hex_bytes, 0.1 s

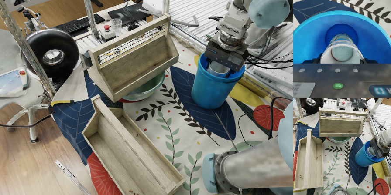R 306 539 562, 0 100 0, -76 0 65, 81. Camera 705, 1 79 61, 100 -1 0

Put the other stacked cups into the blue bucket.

7FF800816800800800A51
